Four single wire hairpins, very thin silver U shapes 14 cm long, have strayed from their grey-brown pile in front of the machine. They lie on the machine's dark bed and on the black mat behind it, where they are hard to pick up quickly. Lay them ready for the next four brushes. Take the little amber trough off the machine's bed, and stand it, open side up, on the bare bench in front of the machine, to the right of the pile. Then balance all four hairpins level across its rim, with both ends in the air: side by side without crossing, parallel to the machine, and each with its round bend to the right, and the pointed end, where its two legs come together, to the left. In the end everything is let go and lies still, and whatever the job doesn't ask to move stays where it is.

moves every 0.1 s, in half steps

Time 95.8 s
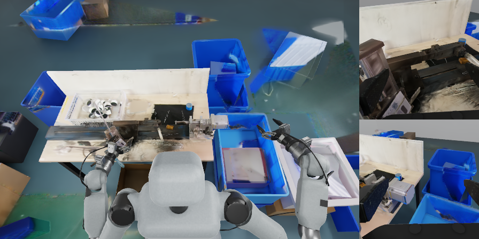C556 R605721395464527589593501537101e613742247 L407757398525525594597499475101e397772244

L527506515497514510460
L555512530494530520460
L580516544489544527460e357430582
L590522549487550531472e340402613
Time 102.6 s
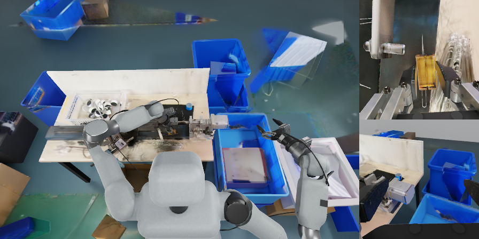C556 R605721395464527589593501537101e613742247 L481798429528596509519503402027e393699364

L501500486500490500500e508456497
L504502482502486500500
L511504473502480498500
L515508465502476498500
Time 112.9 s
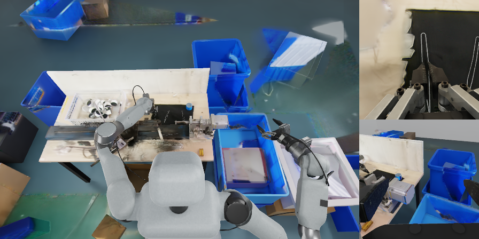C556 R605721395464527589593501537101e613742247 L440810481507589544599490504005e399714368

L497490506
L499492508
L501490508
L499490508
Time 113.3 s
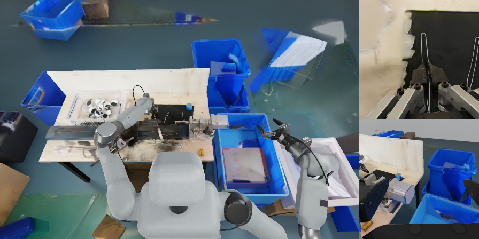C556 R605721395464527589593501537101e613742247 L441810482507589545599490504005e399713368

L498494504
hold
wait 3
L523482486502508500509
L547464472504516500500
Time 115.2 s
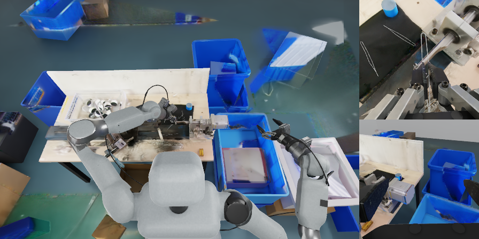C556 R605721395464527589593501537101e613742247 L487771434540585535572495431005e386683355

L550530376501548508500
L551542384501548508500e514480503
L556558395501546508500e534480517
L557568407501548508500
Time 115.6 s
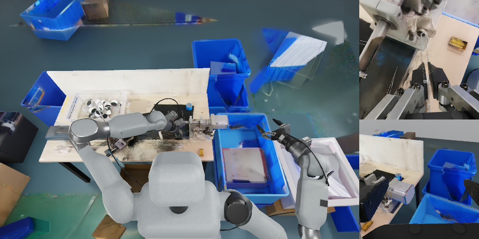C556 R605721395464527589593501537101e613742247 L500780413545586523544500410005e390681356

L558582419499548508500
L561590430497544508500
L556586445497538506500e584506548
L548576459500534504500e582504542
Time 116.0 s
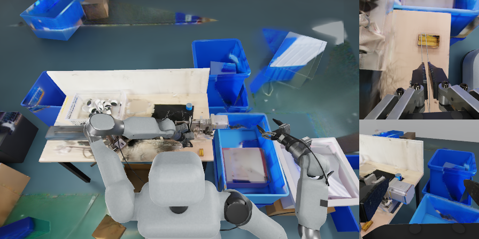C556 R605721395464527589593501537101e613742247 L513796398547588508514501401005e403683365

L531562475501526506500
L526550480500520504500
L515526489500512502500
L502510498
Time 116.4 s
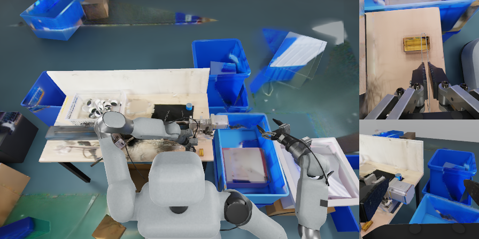C556 R605721395464527589593501537101e613742247 L518804394545589502502501400005e412686369

hold
hold
hold
L526506499
L549512495
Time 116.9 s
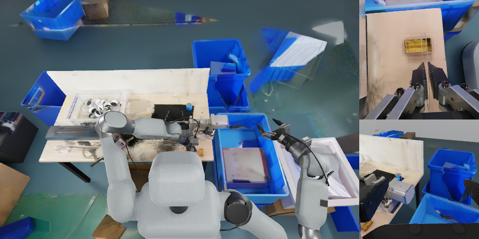C556 R605721395464527589593501537101e613742247 L521805394545589502502501400005e414686370

L541508492
L531510495
L530514499
L533514495
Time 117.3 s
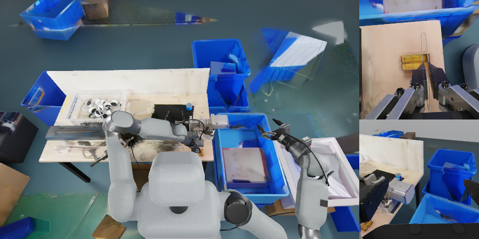C556 R605721395464527589593501537101e613742247 L528807393545589502502501400005e420689372

L524512498
L514506499
L510508499
L512508499
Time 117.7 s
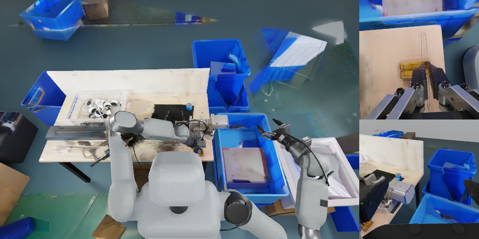C556 R605721395464527589593501537101e613742247 L531809393545589502502501400005e422691373

L512510499
L512510499
L508508501
L504506498e496514502
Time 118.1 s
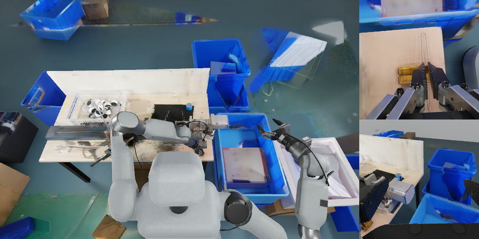C556 R605721395464527589593501537101e613742247 L532811392545589502502501400005e424693374

L502506500e494516501
L502504500
hold
hold
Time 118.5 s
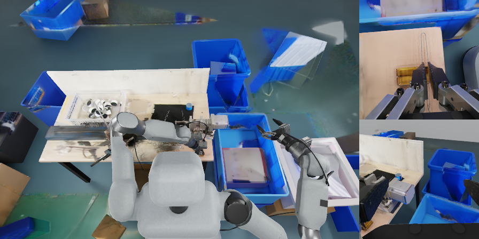C556 R605721395464527589593501537101e613742247 L533812392545589502502501400005e423694374

hold
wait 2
L500500502500498500514
hold
hold
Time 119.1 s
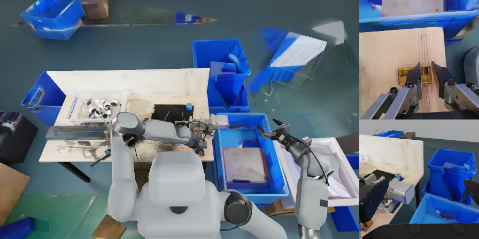C556 R605721395464527589593501537101e613742247 L533812393545589502503501400016e423694374

L500500498498500500495
L500500498498500500495
L500500500500500500495
hold
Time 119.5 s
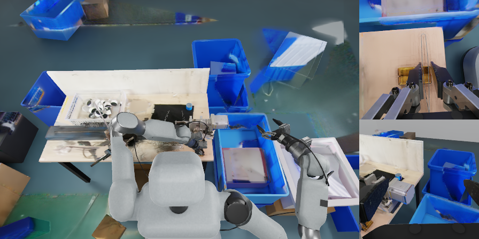C556 R605721395464527589593501537101e613742247 L533812393545589502503501400013e423694374

hold
hold
L500496498
L500490498
L500478500
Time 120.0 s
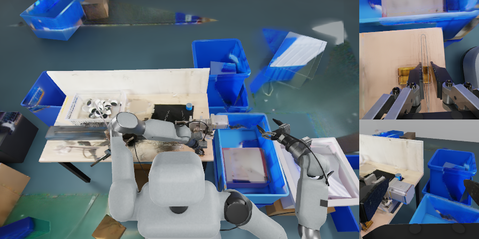C556 R605721395464527589593501537101e613742247 L533811393545589502503501400012e423694374

L500470500
L481456514500490498515
L459446526500480500515
L437430544500470500511
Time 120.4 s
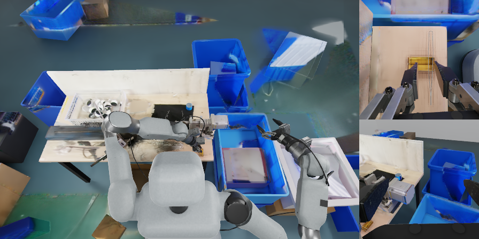C556 R605721395464527589593501537101e613742247 L526801397545589506513500401025e416688371

L431416548500466498500
L428414561500464498500e442434456
L431414568500464498500e458430456
L429420586502464500500
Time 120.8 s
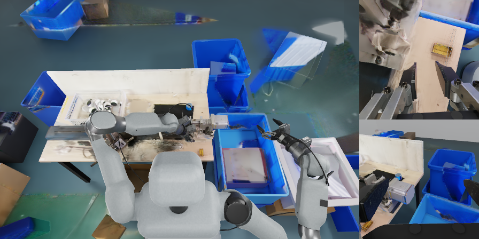C556 R605721395464527589593501537101e613742247 L512785410543589516539498408026e404677363

L431428594500464498500
L435436608500464496500
L434440616500464498500e498466480
L434462618500462498500e511472491
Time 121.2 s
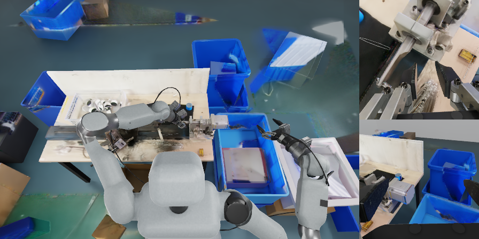C556 R605721395464527589593501537101e613742247 L500774427540588524558496419026e400673359

L430482622500462498500
L426520615498464498500
L427542611498464498500
L428568599496462500500e529530529
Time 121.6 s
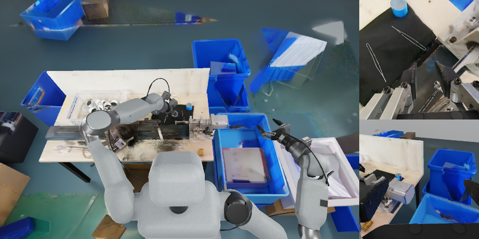C556 R605721395464527589593501537101e613742247 L484777452534588534579493439026e402677362

L429580593496464500500e537536534
L427590587498466502500
L428594583498464500500
L441586569498470500500
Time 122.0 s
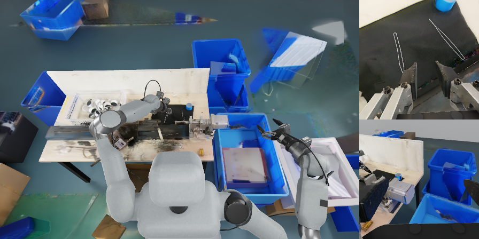C556 R605721395464527589593501537101e613742247 L470794468526588539591491460026e408686368

L448574561498474500500
L459556550498480500500
L466546541500484500500
L482524522500490500500
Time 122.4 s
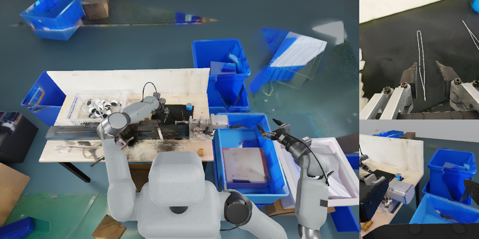C556 R605721395464527589593501537101e613742247 L462805477521589541596490473026e411696372

L493508507e512500503
Le510492501
L498498504
hold
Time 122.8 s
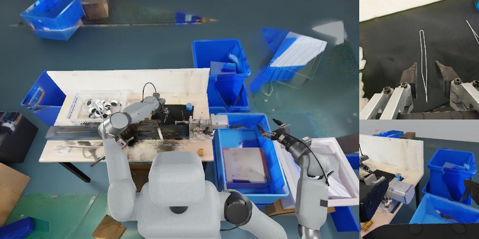C556 R605721395464527589593501537101e613742247 L462805477520589541596490474026e413696372

hold
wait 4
L503522506500500500495
L509544513500502500495
L507550509500502502494
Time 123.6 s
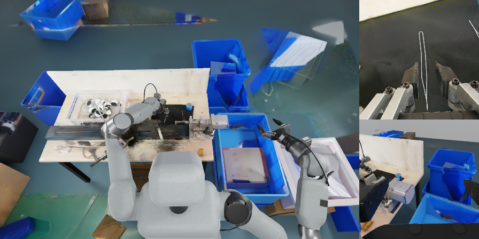C556 R605721395464527589593501537101e613742247 L463810479521589541596490473022e415700373

L501540508500500502495
L501524508
L500518504
L500516502
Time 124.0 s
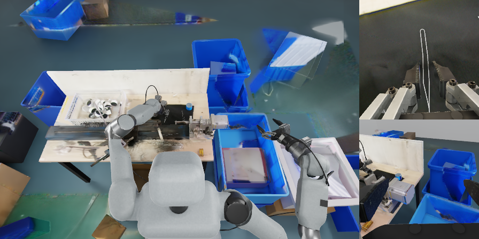C556 R605721395464527589593501537101e613742247 L464815480520589541596491473019e418704374

L500516500
L500510500500498500495
L500508496500500500495
L501508494498500500494
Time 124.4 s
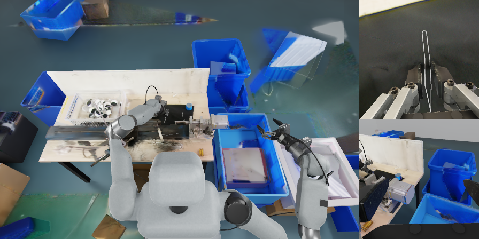C556 R605721395464527589593501537101e613742247 L464816481520588542596491473014e418705375

L501508492498500500495
L501508494498500500495
L503506492498500500495
L503506494498500500495
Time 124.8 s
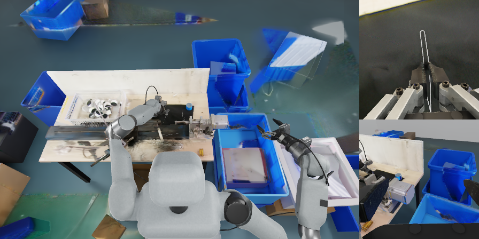C556 R605721395464527589593501537101e613742247 L463816481520588542596491474006e418705375

L503506494498500500495
L501504494
L500504496
L500504496
L501494494498500500507
L501484494
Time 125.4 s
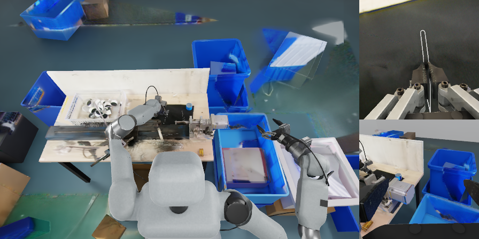C556 R605721395464527589593501537101e613742247 L464816480520589541596490474005e418704374

L497464492
L492444495
L493452505
L499472510
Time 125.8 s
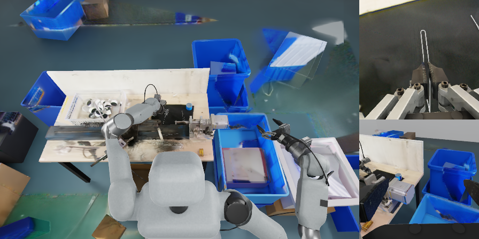C556 R605721395464527589593501537101e613742247 L463811477520590540596490473005e415699373

L499488510
L497488514
L497486514
L497488512
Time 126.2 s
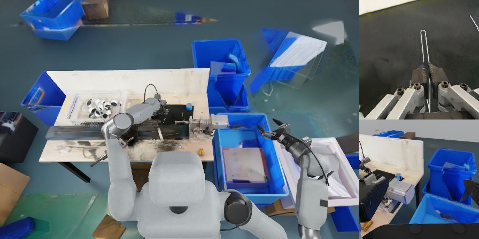C556 R605721395464527589593501537101e613742247 L463810477520590540596490473005e415699373

L497492508
L498496504
hold
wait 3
L514474485502512498509
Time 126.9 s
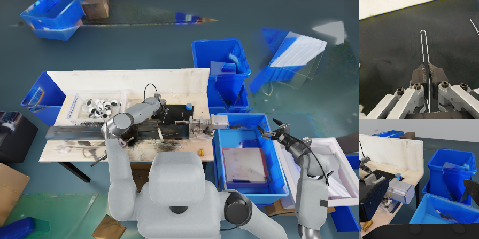C556 R605721395464527589593501537101e613742247 L463809478520589541596490474005e415699373

L525448470504522498500
L537422449506530497500
L547412432506536497500
L550410417504540496500
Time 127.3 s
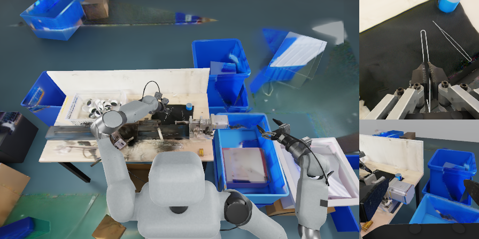C556 R605721395464527589593501537101e613742247 L472793468532586539587490451005e407685367

L551408411506540497500
L548414404506540497500
L548418396506542497500
L551430392506540499500
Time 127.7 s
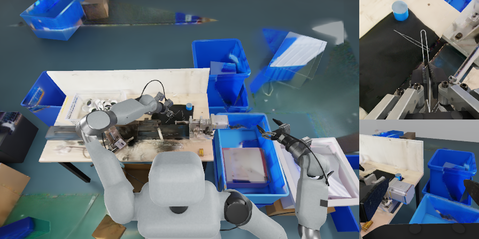C556 R605721395464527589593501537101e613742247 L482775449544584533569492428005e400672358

L553440391506540499500e482446456
L560458383504542498500
L558474383504540500500
L557508391502536504500
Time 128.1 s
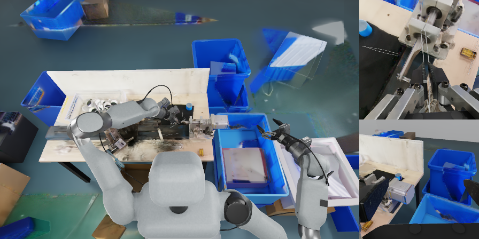C556 R605721395464527589593501537101e613742247 L494767428552582523546496411005e399665353

L558530403502534504500
L559566411501534508500
L561592415499534510500
L560608421499534512500e549550557
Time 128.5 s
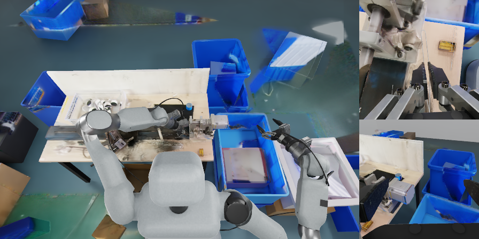C556 R605721395464527589593501537101e613742247 L507780411551585512523500403005e406667358

L555608431499530512500e547564557
L552598443497524508500
L545586454499520508500
L531568469499516506500
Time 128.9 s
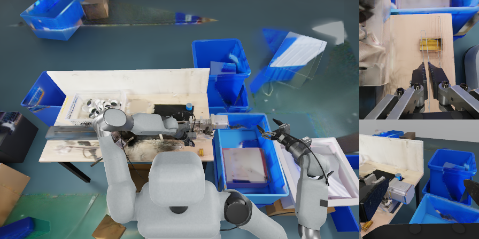C556 R605721395464527589593501537101e613742247 L517799400547588504506501400005e415677367

L523554472499514506500e516552526
L509532489500506504500e496540516
L509510493
hold
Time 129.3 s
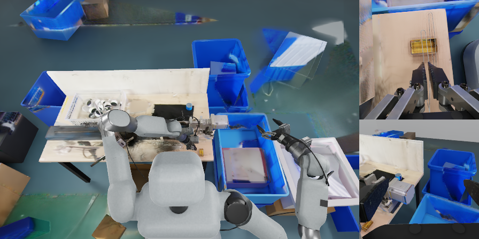C556 R605721395464527589593501537101e613742247 L520804398545589502501501400005e417682370

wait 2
L520506498
L539512494
L533510491
L523512494e505530511
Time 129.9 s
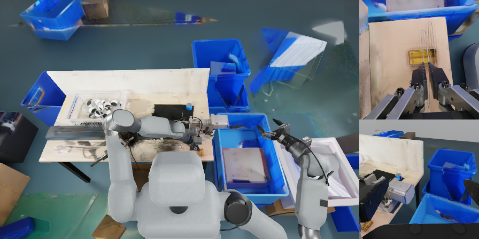C556 R605721395464527589593501537101e613742247 L525806397545589502502501400005e421685371

L522516498e501534510
L527516495
L520512496
L510506497
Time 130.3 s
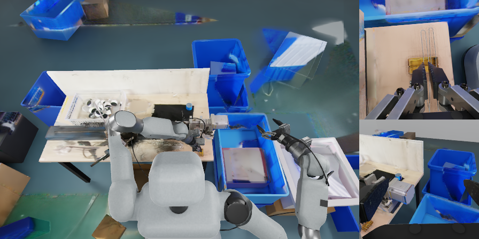C556 R605721395464527589593501537101e613742247 L529808396545589502502501400005e422690373

L506508499
L508512499
L510514497e501522506
L508512497e498522504
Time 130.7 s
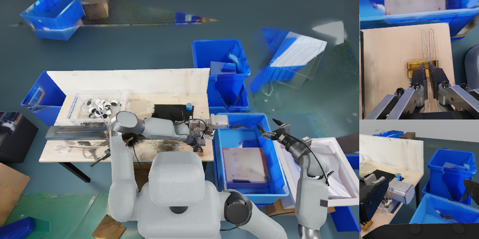C556 R605721395464527589593501537101e613742247 L530810396545589502502501400005e423692374

L504510498
L500510500
L500506500
hold
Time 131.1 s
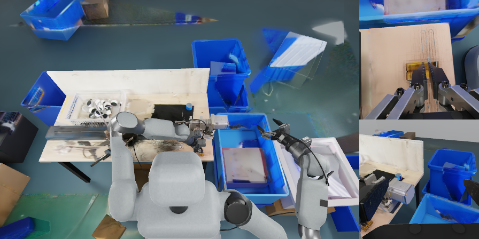C556 R605721395464527589593501537101e613742247 L531811396545589502502501400005e423694374

hold
hold
L500502500500500500514
hold
hold
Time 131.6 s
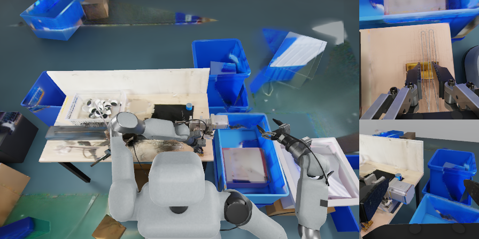C556 R605721395464527589593501537101e613742247 L531812396545589502502501400017e423694374

L500500500500500500495
L500500500500500500495
L500500500500500500495
hold
